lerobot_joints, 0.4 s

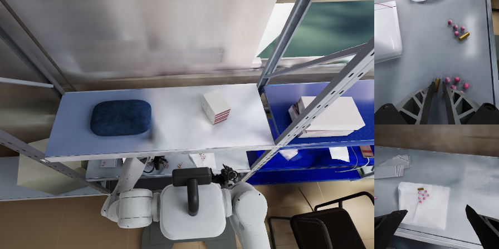R joints -152 -79 93 -131 4 14 6, 249 -184 134, 80 16 -58, 19 -98 -1, 82. L joints 87 -59 -68 -86 24 13 -69, 341 140 23, 5 -49 -87, -99 -10 0, 15. Camera -80 22 1329, 47 -3 -88, -6 -100 0
{"right_j1.pos": -151.7, "right_j2.pos": -78.9, "right_j3.pos": 92.6, "right_j4.pos": -130.7, "right_j5.pos": 3.6, "right_j6.pos": 14.1, "right_j7.pos": 5.6, "right_grip.pos": 100, "left_j1.pos": 86.5, "left_j2.pos": -58.6, "left_j3.pos": -68.4, "left_j4.pos": -86.4, "left_j5.pos": 24.1, "left_j6.pos": 13.3, "left_j7.pos": -68.8, "left_grip.pos": 18}

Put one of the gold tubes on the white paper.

{"right_j1.pos": -151.7, "right_j2.pos": -78.9, "right_j3.pos": 92.6, "right_j4.pos": -130.7, "right_j5.pos": 3.6, "right_j6.pos": 14.1, "right_j7.pos": 5.6, "right_grip.pos": 100, "left_j1.pos": 86.0, "left_j2.pos": -59.8, "left_j3.pos": -67.7, "left_j4.pos": -83.5, "left_j5.pos": 24.6, "left_j6.pos": 11.8, "left_j7.pos": -67.5, "left_grip.pos": 18}
